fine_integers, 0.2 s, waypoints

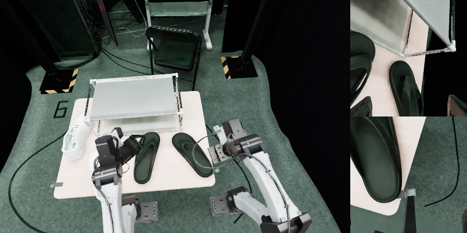R 195 -175 198, 29 12 -95, 31 -95 -2, 98. L 252 179 236, 70 -45 -55, 18 -64 75, 67. Camera -89 42 995, 51 -3 -86, -8 -100 -1
19541,-17462,19808,-29966,-4674,-4683,9820,25167,17950,23629,21943,6106,8144,6681

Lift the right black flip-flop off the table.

15110,-15872,14722,-29743,-6577,-4000,9820,22270,13244,21103,18121,6143,6107,6552
